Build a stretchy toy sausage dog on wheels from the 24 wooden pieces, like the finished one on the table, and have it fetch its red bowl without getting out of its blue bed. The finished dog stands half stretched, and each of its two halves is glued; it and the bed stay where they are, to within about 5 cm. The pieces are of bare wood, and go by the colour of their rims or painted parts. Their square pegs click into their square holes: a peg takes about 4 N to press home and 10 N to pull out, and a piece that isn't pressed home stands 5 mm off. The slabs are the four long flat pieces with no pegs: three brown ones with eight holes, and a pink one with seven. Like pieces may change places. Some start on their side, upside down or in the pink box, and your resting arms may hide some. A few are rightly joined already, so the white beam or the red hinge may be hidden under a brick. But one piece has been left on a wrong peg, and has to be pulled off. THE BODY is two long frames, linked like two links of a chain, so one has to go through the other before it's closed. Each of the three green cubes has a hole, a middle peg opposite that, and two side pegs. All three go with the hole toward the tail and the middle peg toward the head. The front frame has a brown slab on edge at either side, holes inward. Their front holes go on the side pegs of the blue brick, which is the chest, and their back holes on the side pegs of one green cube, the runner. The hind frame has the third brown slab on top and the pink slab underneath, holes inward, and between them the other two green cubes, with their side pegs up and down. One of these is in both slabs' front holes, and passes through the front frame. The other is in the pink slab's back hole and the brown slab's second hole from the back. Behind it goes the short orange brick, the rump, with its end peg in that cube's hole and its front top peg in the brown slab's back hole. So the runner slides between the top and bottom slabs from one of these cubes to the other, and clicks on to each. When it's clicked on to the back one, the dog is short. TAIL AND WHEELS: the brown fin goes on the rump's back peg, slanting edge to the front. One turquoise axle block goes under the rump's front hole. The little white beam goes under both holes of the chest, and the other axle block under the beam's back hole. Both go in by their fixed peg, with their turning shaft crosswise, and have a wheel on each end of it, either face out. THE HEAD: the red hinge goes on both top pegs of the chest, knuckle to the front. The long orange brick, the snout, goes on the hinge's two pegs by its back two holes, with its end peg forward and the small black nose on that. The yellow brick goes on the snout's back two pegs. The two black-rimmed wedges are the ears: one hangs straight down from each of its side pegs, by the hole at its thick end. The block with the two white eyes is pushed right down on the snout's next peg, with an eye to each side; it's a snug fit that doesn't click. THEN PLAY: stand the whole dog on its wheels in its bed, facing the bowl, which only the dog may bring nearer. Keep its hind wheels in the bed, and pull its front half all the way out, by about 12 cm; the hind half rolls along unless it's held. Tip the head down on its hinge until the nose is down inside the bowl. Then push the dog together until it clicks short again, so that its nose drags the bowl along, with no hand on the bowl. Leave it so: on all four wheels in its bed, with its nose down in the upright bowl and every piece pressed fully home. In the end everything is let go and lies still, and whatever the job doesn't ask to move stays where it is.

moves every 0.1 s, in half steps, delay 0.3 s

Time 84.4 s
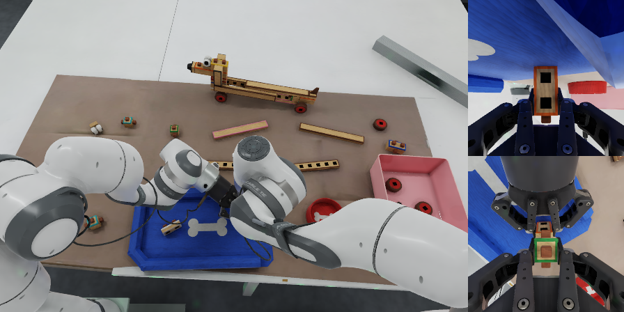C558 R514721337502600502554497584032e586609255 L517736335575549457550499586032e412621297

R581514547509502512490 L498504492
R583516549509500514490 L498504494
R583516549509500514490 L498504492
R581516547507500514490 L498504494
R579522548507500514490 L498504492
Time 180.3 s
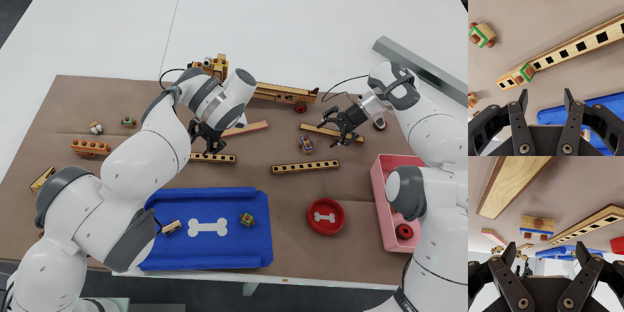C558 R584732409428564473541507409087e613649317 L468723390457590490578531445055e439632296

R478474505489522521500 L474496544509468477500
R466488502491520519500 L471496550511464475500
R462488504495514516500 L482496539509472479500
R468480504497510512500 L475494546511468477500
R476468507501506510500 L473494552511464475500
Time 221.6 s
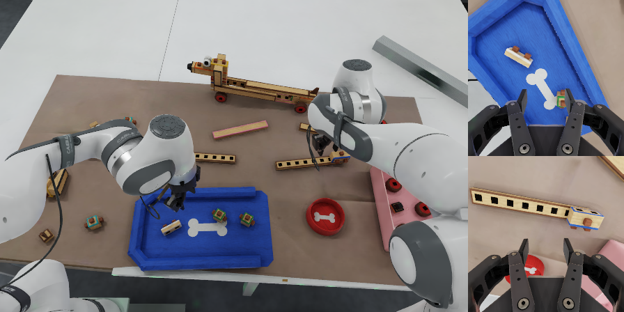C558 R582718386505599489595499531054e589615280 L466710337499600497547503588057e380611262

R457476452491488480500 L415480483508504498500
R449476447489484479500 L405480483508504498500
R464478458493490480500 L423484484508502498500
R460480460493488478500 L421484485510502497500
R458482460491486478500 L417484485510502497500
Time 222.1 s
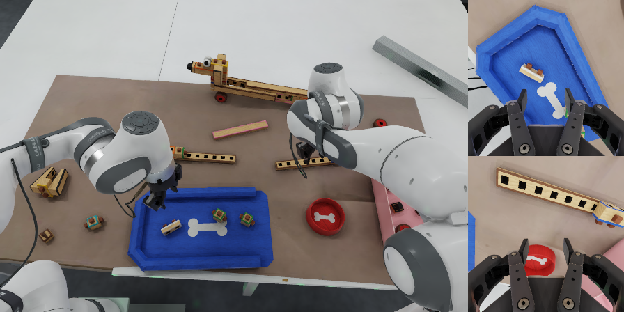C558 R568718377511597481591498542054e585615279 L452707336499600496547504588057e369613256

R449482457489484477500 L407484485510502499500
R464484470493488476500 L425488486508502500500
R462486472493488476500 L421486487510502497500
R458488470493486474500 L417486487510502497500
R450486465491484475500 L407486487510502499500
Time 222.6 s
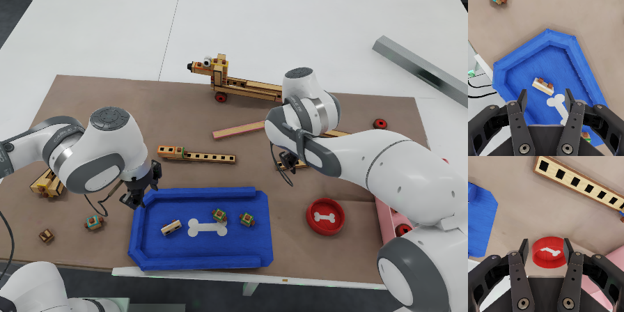C558 R555717368518595475585498552054e582615278 L438703335499600496547504588057e361617249

R463486476495488476500 L425490488510502499500
R461486476495486476500 L429490488510502497500
R459484476495486476500 L429490488510502499500
R448484469493482474500 L421490491510502499500
R463484480497486476500 L437494492510502499500
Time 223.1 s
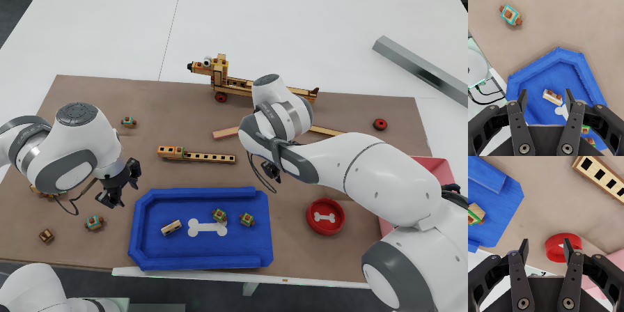C558 R543717360526592469579498561054e576618280 L425700334500600496547504588057e355622241

R459484480497484476500 L457498492510500499500
R457484478497484476500 L475504491510500501500
R448482473495482474500 L486508493510502501500
R463482482497486478500 L488508495510502503500
R457484482497484478500 L488508497510502503500
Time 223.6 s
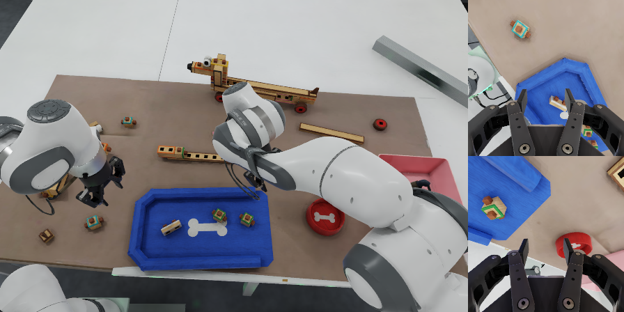C558 R531717353534587466572499569054e569622282 L416697334501600496547503588057e352626235

R453484483497482476500 L492504496508500502500
R445484477495480476500 L498500496508500498500
R459484486499482478500 L502498498506498498500
R455496487497480478500
R457504488497478478500
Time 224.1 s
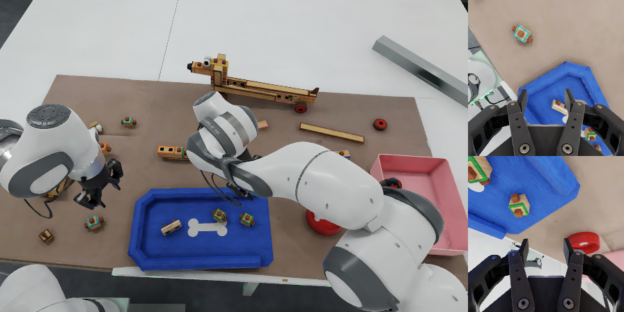C558 R519717345543582462565501576054e562627284 L414698333499600497549503587057e350627234

R457508488495478478500 L502500504
R464506494497478478500 L502500504
R484512501501482480500 L500500504
R500514508505486484500 L500500504
R513514511505490486500
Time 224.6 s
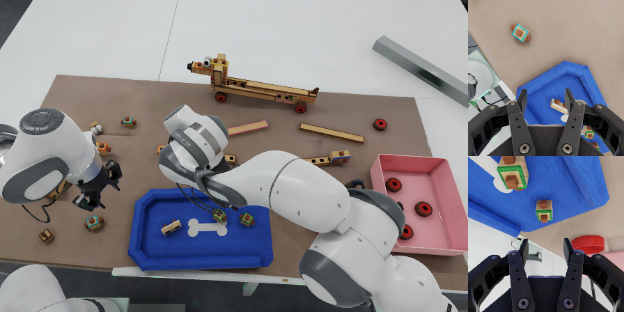C558 R507720338551576461556504583054e553635287 L414698333501600500548500588057e348630232

R519508511507492486500 L500500504
R519502513507492488500 L500500504
R519500513509492487500 L500500504
R517500513509490489500 L500500504
R517502511509490489500 L500500504
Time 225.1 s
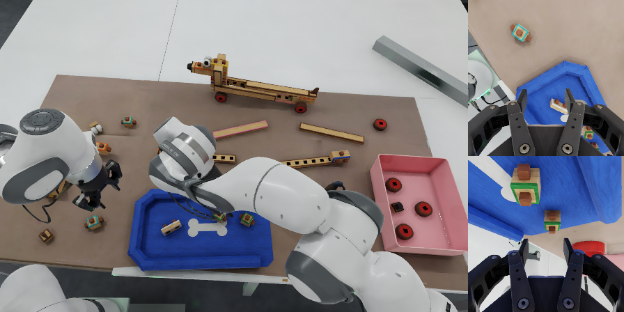C558 R505726336556573461552506585054e548641289 L414698333501600500548499588057e348629232

R517504511509490489500 L500498504
R519500511511492489500 L500496504
R519496513511492489500 L500496504
R521492513511494489500 L500496502
R521488513511494489500
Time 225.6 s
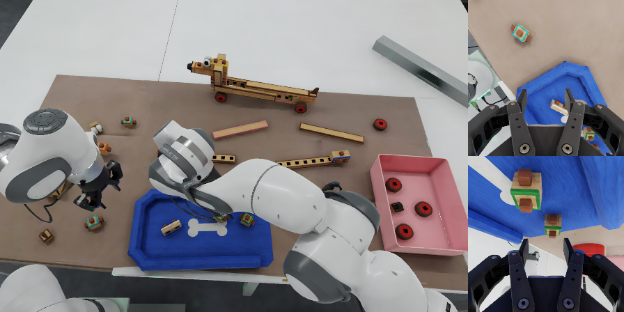C558 R505728335557572461551507586054e547642289 L414699333500600500548500588057e349629232

R519488513511494489500
R519488513511494489500
R517488509510494491500
R512490503508496494500
R508490500504500496500
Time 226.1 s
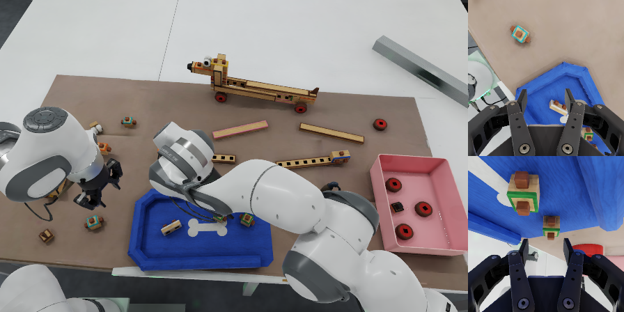C558 R505729336559571462550505586054e547643289 L414698333499600500548500588057e349628233

R508490498
R506490498
R506490498
R506494498
R502496496
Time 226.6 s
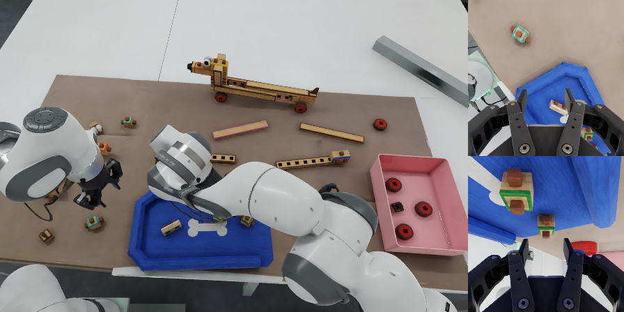C558 R506729337562571466547501588054e546643288 L414698333499600500548500588057e349628233

hold
hold
R498502498
R498502498
R496502498
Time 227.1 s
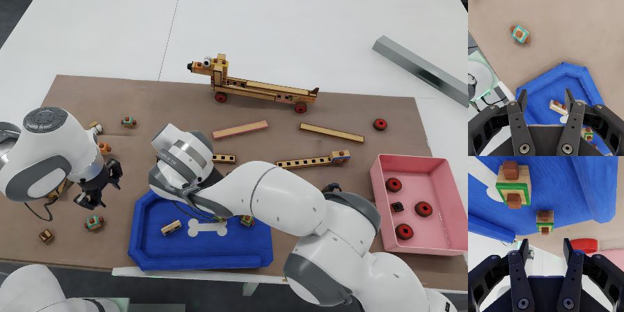C558 R507728337562571466548500588054e547641288 L414698333499600500548500588057e349628233

R496502498
R496502498
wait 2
R506524496
R512542491
R515554489
R514546491
R514538491
R510532493
R510528495
R510524495
R508516498
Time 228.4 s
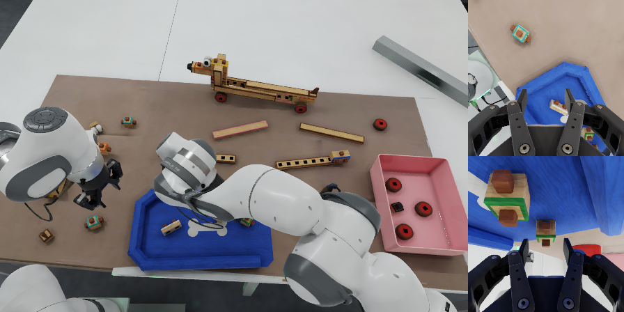C558 R510735335563569465548500588054e547641288 L414698333500600500548501588057e349628233

R508514498
R506514498
R508516498
R508516498
R506510500
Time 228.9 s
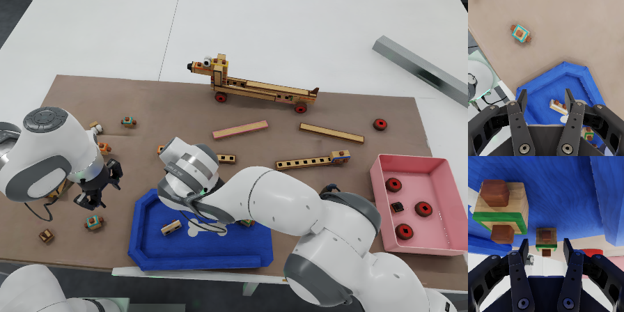C558 R511739334563569465548500588055e547641288 L415698333500600500548501588057e349628233

R504506500
R500502502
R500500504
R500500504502500504492
R500500504502500504492
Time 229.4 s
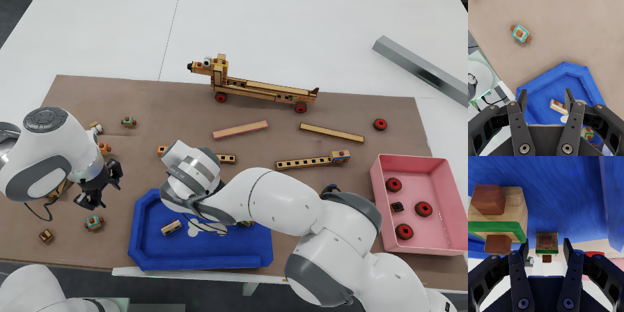C558 R513741333563569465548500588055e548641288 L415698333500600500548501588057e349628233

R500500502502500504493
hold
hold
hold
hold
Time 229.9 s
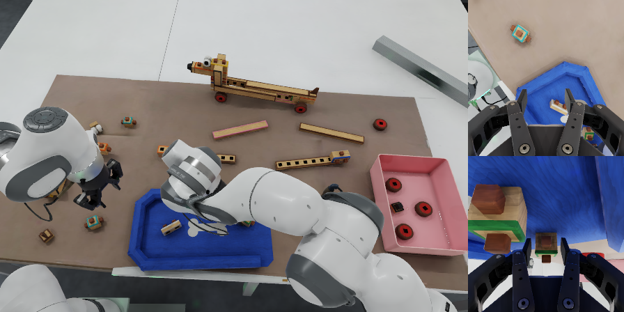C558 R512741334562570466548500588047e548640287 L415698333500600500548501588057e349628233

hold
hold
hold
R500500502500500500460
R500500504500500500460
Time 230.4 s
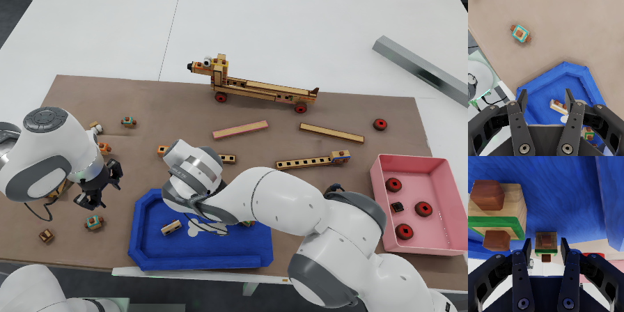C558 R513741334562571466548500588047e549639287 L415698333500600500548501588057e349628233

R500500504500500500460
R500500502500500500468
R500500502500500500468
R498500502500500500468
hold
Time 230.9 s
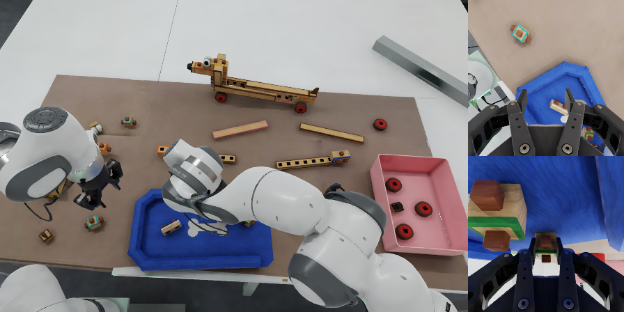C558 R513741334562571466549500587032e549639287 L415698333500600500548501588057e349628233

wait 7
R498472502
R500442500
R499418510501498514490
R499404516504496528490
R498414534504492540490
R499432544503490550490
R499458550501490552490
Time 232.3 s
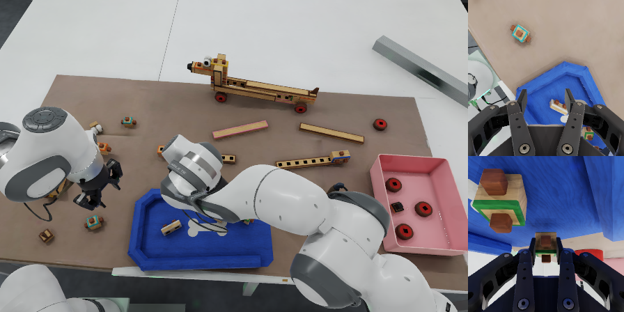C558 R512737335561572466549500587031e550638287 L414698333500600500548500588057e349628233

R497476552499492554490
R493492558499492554490
R490502563499490556490
R486504565501490556490
R486504567501490556490
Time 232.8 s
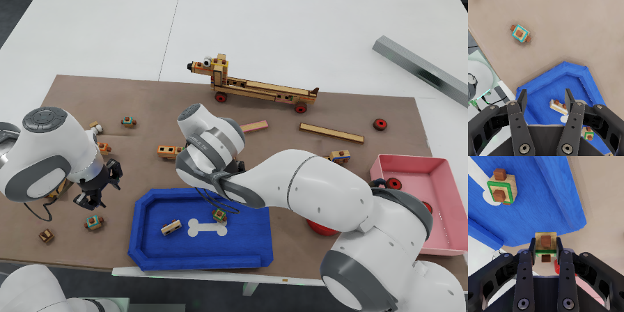C558 R509724349537589474543508590031e561627284 L414698333500600500548500588057e349628233

R484502567501490554490
R482500567501490554490
R480498569503490556490
R480498571503490556490
R480500573503490556490
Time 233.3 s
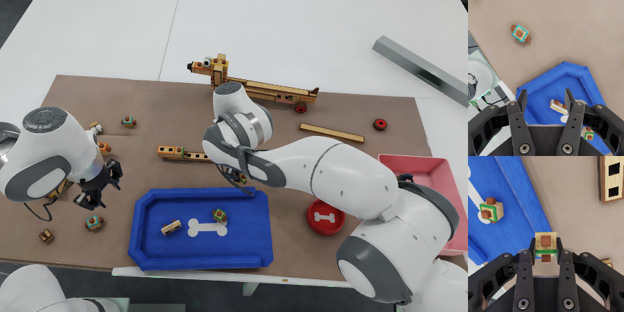C558 R506724364509597479535517592031e568624286 L414698333500600500548501588057e349628233

R478504575503488556490
R474510578505488554490
R472516576505490552490
R473516560502492540490
R473524550502492534490
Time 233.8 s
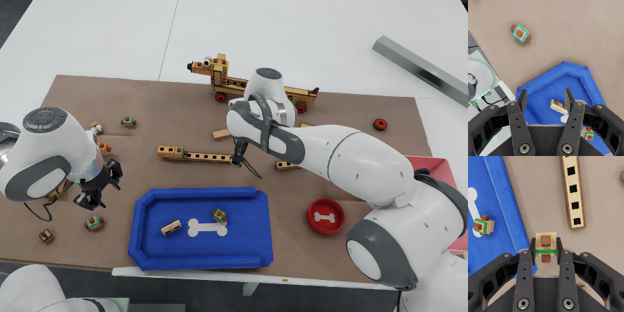C558 R503722381474595482522524595031e575625291 L414698333500600500548501588057e349628233

R472528542502494530490
R472530538504494528490
R476528529501494522490
R481526521501496516490
R481524515501496510490
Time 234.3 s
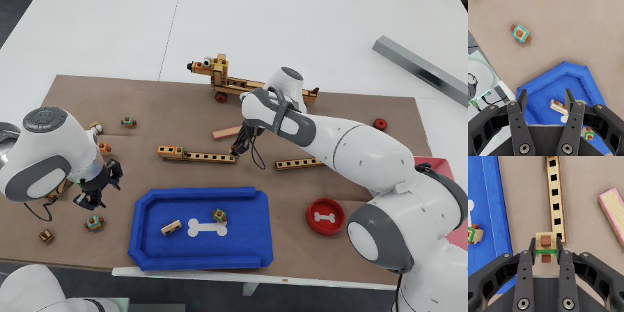C558 R502725390455587483513525596031e578628297 L414698333500600500548501588057e349628233

R482524509500498508490
R482524507500498508490
R484526507500498508490
R486528507500498508490
R486522507500498508490
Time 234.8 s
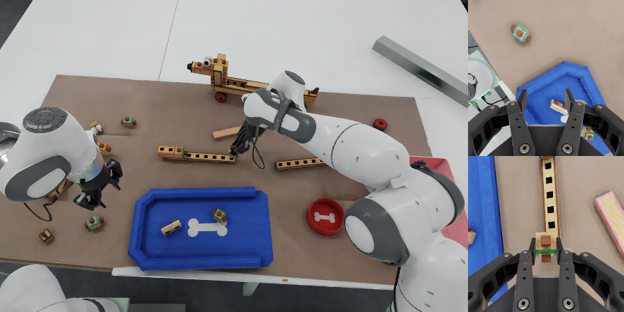C558 R501729393451585483511526596031e578631300 L414698333500600500548501588057e349628233

R488518505500498508490
R488512505500498508490
R488508505500498506490
R488508505500498506490
R488508505500498506490
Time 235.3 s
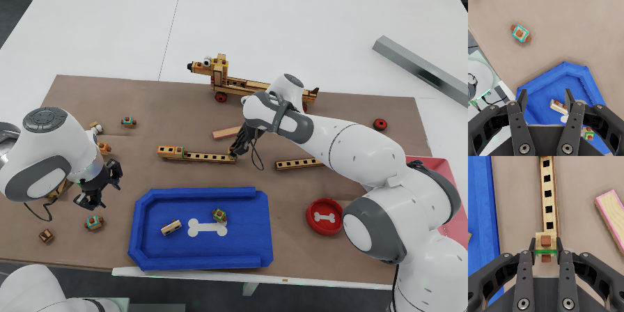C558 R500731393450585483511526596031e578632301 L414698333500600499548501588057e349628233

R490508505500498506490
R492508504
R496504504
R498500504
hold
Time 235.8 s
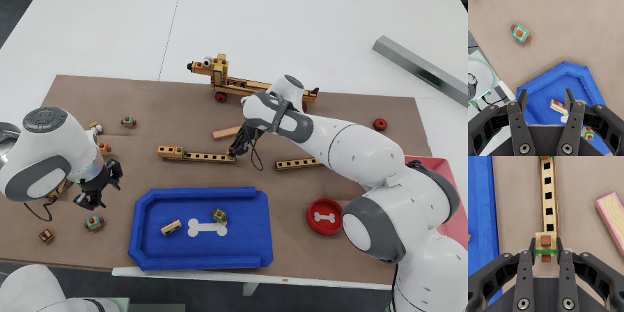C558 R500732393449584483510526596031e577632302 L414698333500600499548501588057e349628233

hold
hold
hold
hold
hold
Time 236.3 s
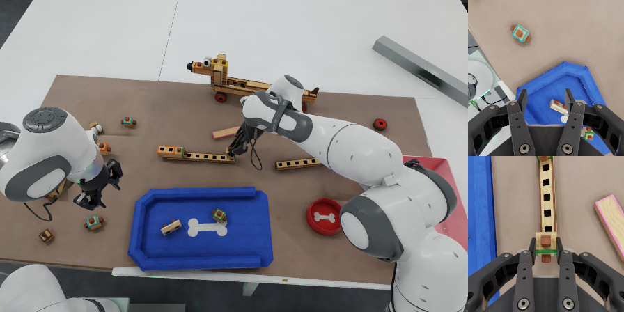C558 R499733394448584483509525596031e577633302 L414698333500600499548501588057e349628233

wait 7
R502504498
R502508498
R502512498
R502514498
R502516500
R502514500
R500514500
R500512502
R500512502
R500514502
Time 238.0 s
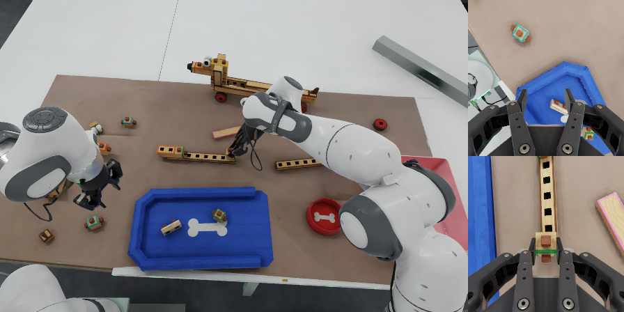C558 R499734393448584482509526596031e577634303 L414698333500600500548501588057e349628233

R500514502
R500514502
R500514502
R500514502
R500514502
R500514502
R500514500
R500514500
R500508500
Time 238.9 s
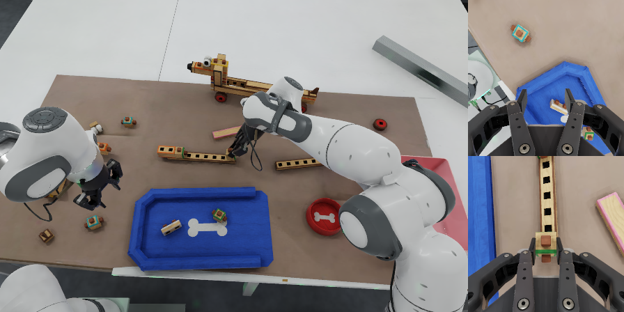C558 R499734393448583482509526596031e577634303 L414698333500600500548501588057e349628233

R500504500
R494504500
R490504501
R484504501
R478504501
R478504507
R481506513
R483506515
R483506519
R485504523
R487504521
R487502519
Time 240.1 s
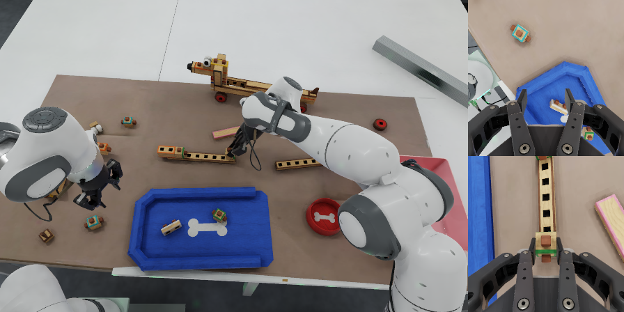C558 R498734394447583483509526596031e577634303 L415698333500600500548500588057e349628233

R487504515
R489504513
R489504511
R490504509
R490504509
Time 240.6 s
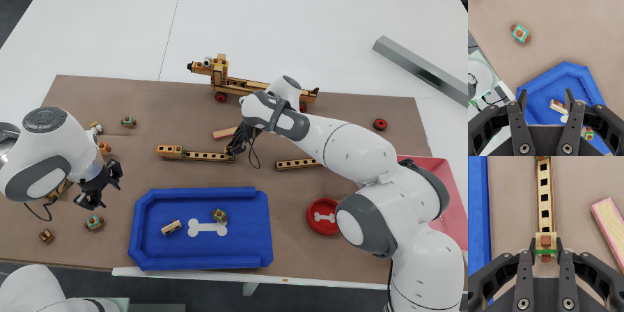C558 R497735396447583483509526596031e576636305 L415698333500600500548500588057e349628233

R490504509
R490504509
R490504507
R492504506
R492504504
R496502500506500504490
R502502496515502509490
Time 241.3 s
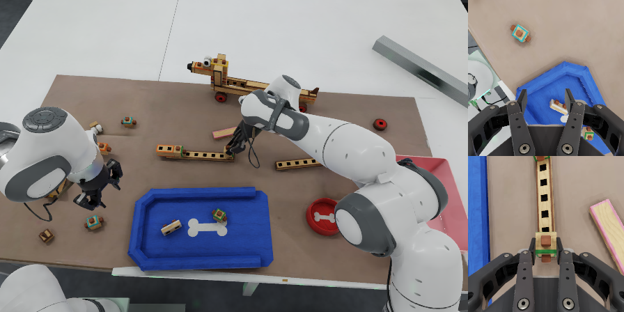C558 R497735396447583483509525596031e576636305 L415698333500600500548500588057e349628233

R504502494523502517490
R511504485527500522490
R519504477525500519490
R522504473521500515490
R522504473519500511490
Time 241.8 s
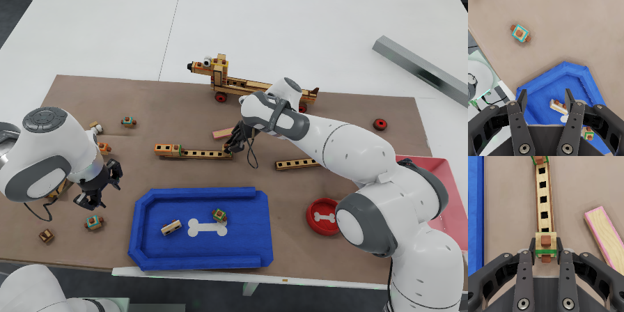C558 R495735399442581488508520598032e577636305 L415698333500600500548500588057e349628233

R522506473517500511490
R522506473517502509490
R522504473515502509490
R522504473514500507490
R522504473514500507490
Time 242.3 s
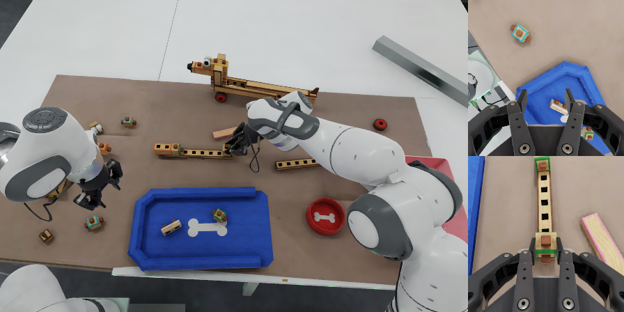C558 R495735398433574498506508599032e580632302 L415698333500600500548500588057e349628233

R520504473512500505490
R520502473510500505490
R520500473508500502490
R518500473
R519498475
